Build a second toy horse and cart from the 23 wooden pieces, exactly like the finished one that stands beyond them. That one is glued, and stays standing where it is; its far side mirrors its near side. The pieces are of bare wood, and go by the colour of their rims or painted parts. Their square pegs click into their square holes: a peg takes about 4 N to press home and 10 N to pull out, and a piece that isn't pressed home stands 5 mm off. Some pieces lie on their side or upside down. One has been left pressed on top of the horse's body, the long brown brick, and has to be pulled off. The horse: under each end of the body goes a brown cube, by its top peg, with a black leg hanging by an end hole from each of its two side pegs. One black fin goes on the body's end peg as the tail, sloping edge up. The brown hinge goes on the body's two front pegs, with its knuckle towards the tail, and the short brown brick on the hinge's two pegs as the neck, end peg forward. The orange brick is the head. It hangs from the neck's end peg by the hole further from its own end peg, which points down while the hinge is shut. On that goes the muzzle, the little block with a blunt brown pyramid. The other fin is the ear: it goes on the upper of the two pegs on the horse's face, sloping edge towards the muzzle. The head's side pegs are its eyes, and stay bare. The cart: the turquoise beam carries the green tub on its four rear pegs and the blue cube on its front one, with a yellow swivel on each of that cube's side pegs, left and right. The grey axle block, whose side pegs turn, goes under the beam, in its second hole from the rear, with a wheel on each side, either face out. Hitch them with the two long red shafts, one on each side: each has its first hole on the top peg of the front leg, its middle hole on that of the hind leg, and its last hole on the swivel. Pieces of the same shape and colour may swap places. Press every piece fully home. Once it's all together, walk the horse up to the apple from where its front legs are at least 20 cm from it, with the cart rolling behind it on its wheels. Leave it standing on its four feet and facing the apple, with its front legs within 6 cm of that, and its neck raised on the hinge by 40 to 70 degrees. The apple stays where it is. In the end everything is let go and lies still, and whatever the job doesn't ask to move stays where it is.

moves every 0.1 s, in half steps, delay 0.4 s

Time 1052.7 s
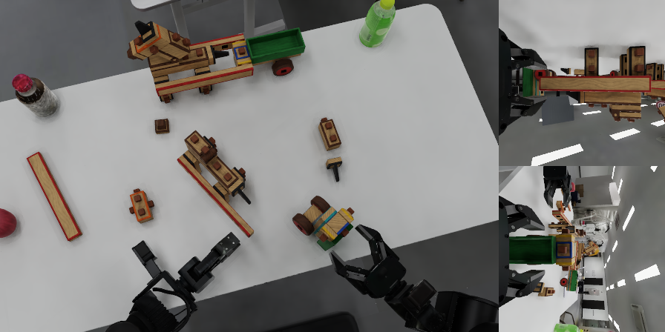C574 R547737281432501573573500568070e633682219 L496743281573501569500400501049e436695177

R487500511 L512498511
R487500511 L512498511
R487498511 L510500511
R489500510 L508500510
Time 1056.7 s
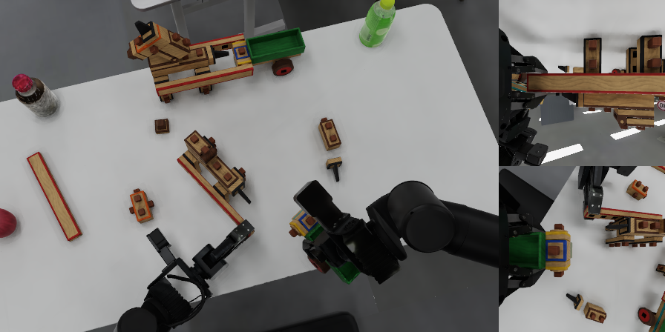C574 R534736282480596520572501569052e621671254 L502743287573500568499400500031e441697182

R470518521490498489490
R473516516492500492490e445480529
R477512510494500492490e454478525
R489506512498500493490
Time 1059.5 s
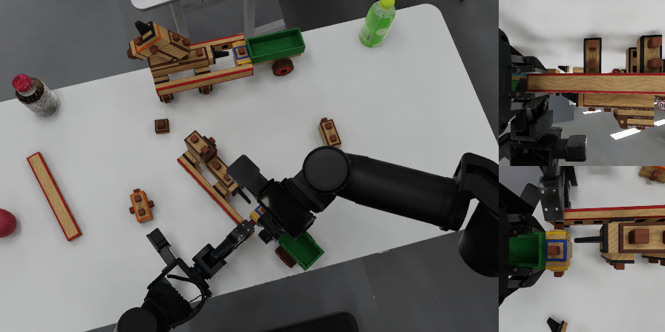C574 R516745287499600500572500569052e588668272 L502743287573500568499400500031e441697182

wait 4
R495500495
R490500491
R491500494
R497500497
hold
hold
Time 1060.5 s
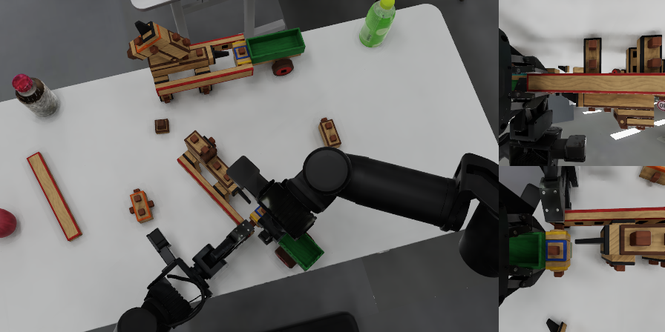C574 R516746286499600500572501570052e589668272 L502743287573500568499400500031e441697182

R495500495
R490500489
R485500486498498499490
R484500483
R484500483497496505490
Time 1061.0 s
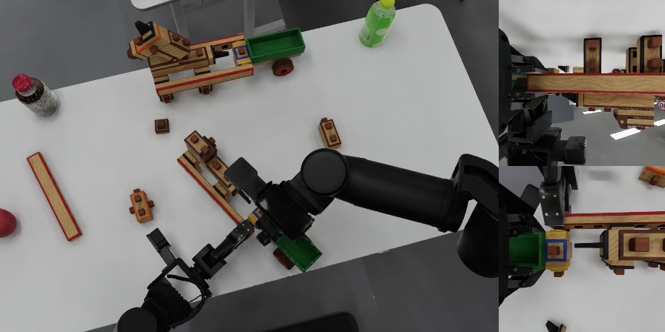C574 R515746286499600500572501570052e588668271 L502743287573500568499400500031e441697182

R485500486497496510490e505492503
R488496484496496501490e492488508
R489492485494496492490
R488496484496500499490
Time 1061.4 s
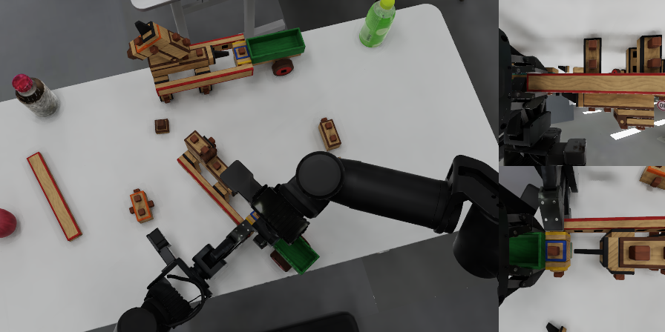C574 R513746285499600501572500570052e586668271 L502743287573500568499400500031e441697182

R486500484498504506490
R493500488498502506490
R498500493e505490505
R501500498e504486509
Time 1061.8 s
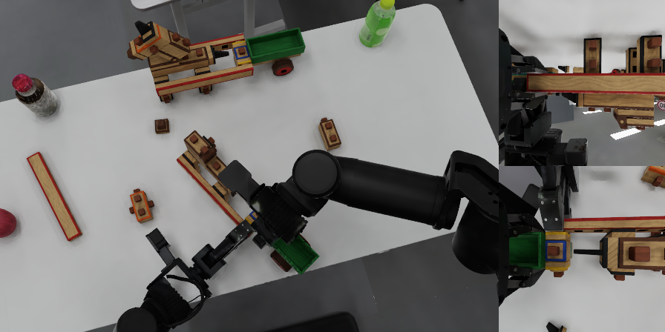C574 R513745285501600500571499570052e586667273 L502743287573500568499400500031e441697182

R505498503
R509500506501498498490
R510500509
R506500508
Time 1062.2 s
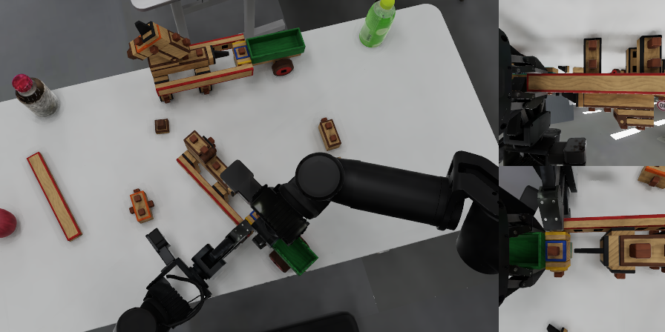C574 R513746284499600500573501569052e587666273 L501743287573500569499400500031e441697182

R507502506
R505502505
R505500505
R505500505
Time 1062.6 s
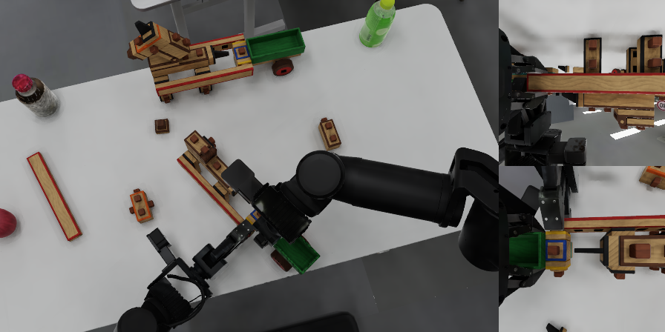C574 R514746285499600499572501570052e587665273 L502743287573500568499400500031e441697182

R505502505
R505502505
R505500505
R505500505
R505500505
R503500505
R503500505
R503500505
R501500502500500500519 L500500500500500500519
R500500500500500500519 L502500501500500500519
R500486500500500500517 L500500500500500500516
R494470492498498501505 L502500501500500500505
R491456494 L499500498
R493450494 L495500495
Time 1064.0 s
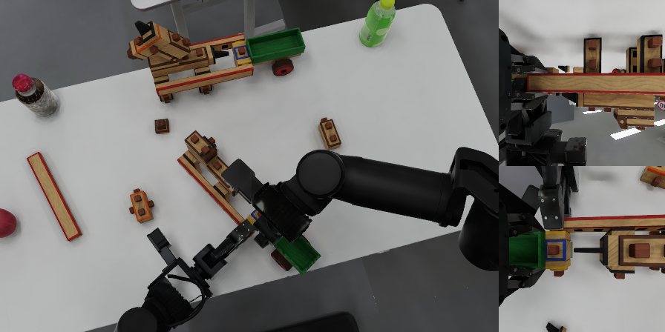C574 R515746286500600500572500569065e587665274 L502743287573500568499400500045e441697182

R500450500505502505460 L478498480
R507452506510506509460e543468509 L463492468501498502500
R516460508513508512466e557468504 L454474480500494516523
R523466514518506511485 L454454494499490529523
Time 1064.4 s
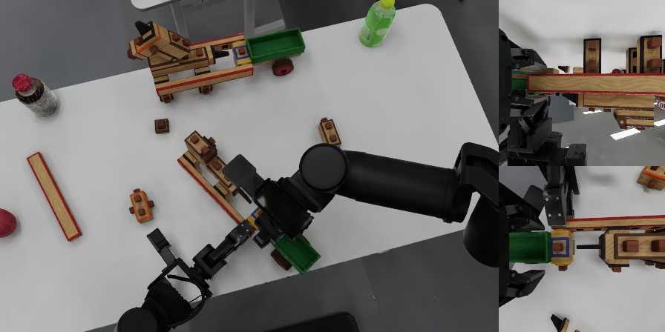C574 R515740286501600499572500570070e589662275 L502743287573500568500400500049e440697181

R526474511518508511494 L457456505502490533515
R523478508517510513500 L459476506502490533500
R525480507517510513500 L461488508502490533500
R525480507517508513500e556488482 L459494508501488535500
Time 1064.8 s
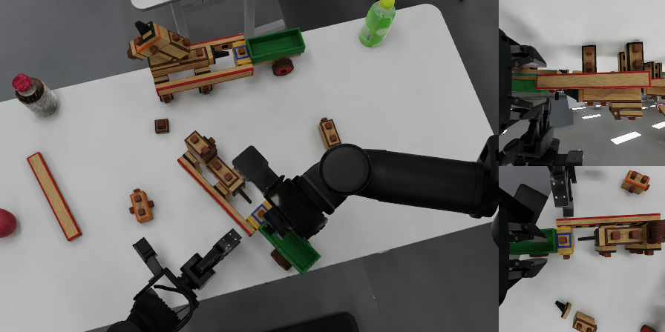C574 R518731289496599509575497566028e598658275 L494740283571507570508400502062e435694174

R523484506517508513500e553488479 L461498508499488535500
R525488508517508513500 L463500507500490533500
R525498507515508512500 L461500508502490533500
R525502507515510512500 L458502510501490535500
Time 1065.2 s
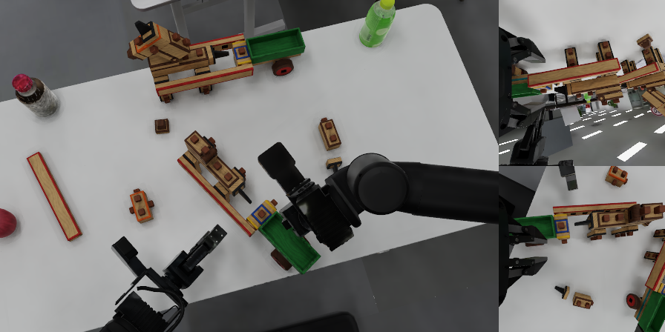C574 R524726293489596525581494559025e610657272 L485737285561525575534406503071e429689168

R524510504515510512500 L460502510499490535500
R524516504515508512500 L460502510500488533500
R526524503515508512500 L463502509502488533500e506502493
R526530503515510512500 L463504509502490533500
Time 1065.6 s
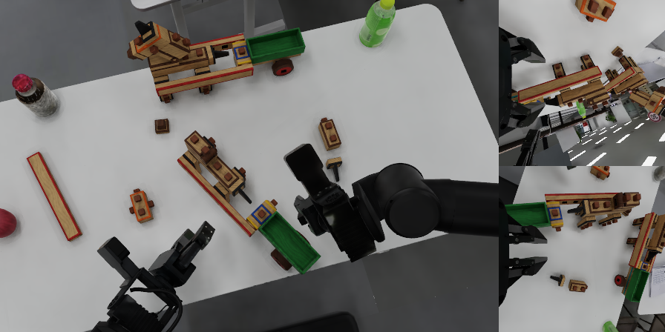C574 R530724298484590540585492552025e620655267 L477738286546539579557418508071e427687165

R527540501513510512500 L462502511500490533500
R525546500513508512500 L462502511499490535500
R526554503514510510500 L464500511502490533500
R528560503514510510500 L464502511502490533500
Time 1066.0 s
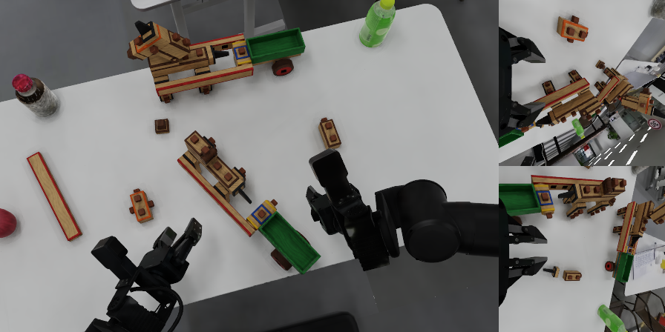C574 R536726303481581555590492543025e627657260 L468740288527550582576436514071e427686164

R526564503515510512500 L464506511502490533500
R527566501515510512500 L463508513500490533500
R523566498512508511500 L464516511500490533500
R519560499510508509500 L470516511501490529500
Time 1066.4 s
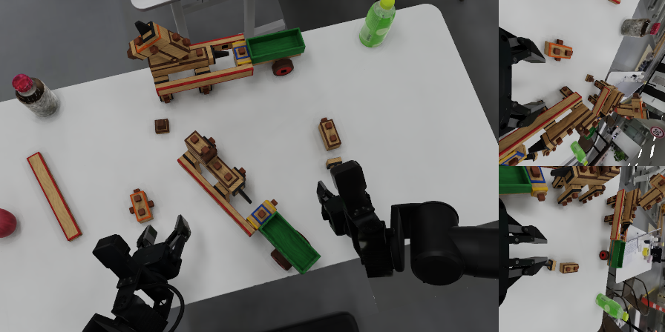C574 R543735308480569569594494534025e631662253 L458742290504555583590461521071e427687166

R511544499509506506500 L481514508499494518500
R503534495505502505500 L488516507501496513500
R503526497505502505500 L486522507501496513500
R503522497503502505500e492522481 L491524504499496510500
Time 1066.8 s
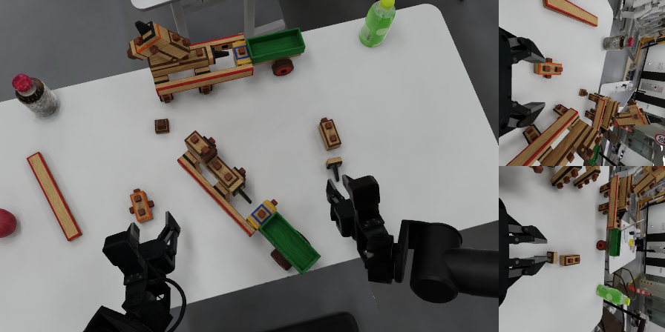C574 R549744311480559578596496527025e631668249 L450744291486554583594482528071e429689168

R498520493501502504500 L492516506500496508500
R497516495501502504500 L495512505500498506500
R495512495501500504500 L495510505500498506500
R497512497503500505500 L495510505500498506500
